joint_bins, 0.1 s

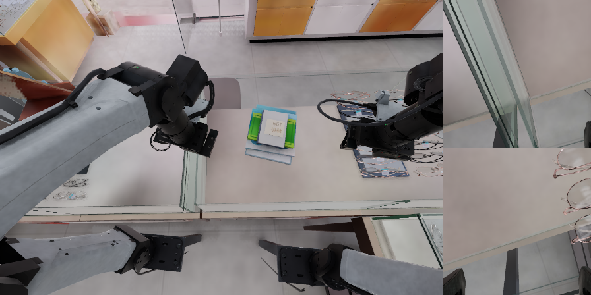R joints -18 89 70 -64 0 -5, 284 -321 114, 12 -4 -99, -23 -97 1, 75. L joints -23 86 69 -63 -2 -10, 270 118 119, 15 -3 -99, -24 -97 -1, 98. Camera 67 3 541, 42 7 -90, 8 -100 -4

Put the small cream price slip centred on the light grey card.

124 129 128 128 128 127 198 128 128 128 128 128 128 255
